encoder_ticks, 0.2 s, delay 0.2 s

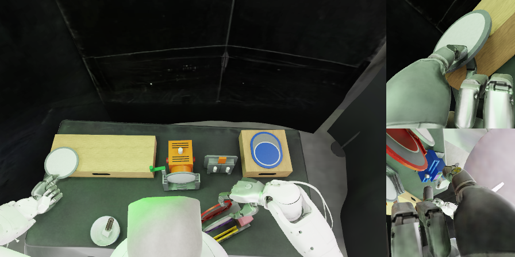R joints -18 -73 110 130 -109 36 32, 262 -176 251, -25 33 -91, -79 -61 -1, 31, tips -49 -74 198, -46 -114 198, -26 -78 97, -6 -80 91, 13 -87 80. L joints 117 -73 -87 81 66 21 -2, 405 505 107, 88 -48 0, 0 0 -100, 4, tips -39 90 189, -40 101 189, -25 78 97, -4 81 92, 15 85 82. Camera 48 -43 1220, 48 0 -88, 4 -100 2
1848,1217,3302,3530,808,2459,2411,31,-49,-74,198,-46,-114,198,-26,-78,97,-6,-80,91,13,-87,80,3377,1218,1061,2969,2798,2285,2029,4,-39,90,189,-40,101,189,-25,78,97,-4,81,92,15,85,82

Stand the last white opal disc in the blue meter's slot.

1848,1217,3302,3531,807,2459,2411,33,-48,-75,198,-46,-114,198,-26,-78,97,-6,-80,91,13,-87,80,3384,1205,1075,2994,2703,2278,2050,0,-39,89,189,-40,101,189,-25,78,97,-4,81,92,15,85,82
